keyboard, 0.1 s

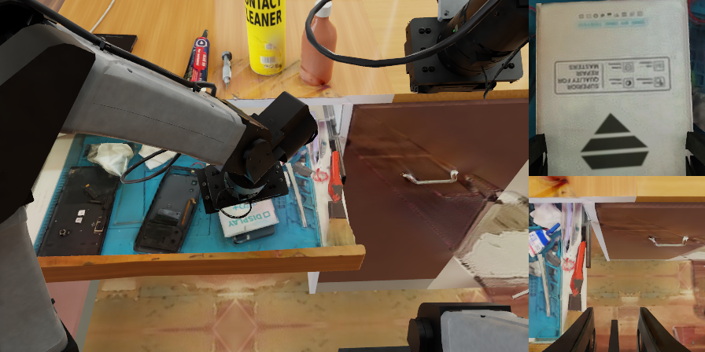R 185 296 371, -1 85 53, 100 0 3, 28. L -53 523 385, -14 87 46, 96 1 28, 81. Camera 545, -2 79 62, 100 2 0

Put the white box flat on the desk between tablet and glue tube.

R> x1 L> r10 w1 x41
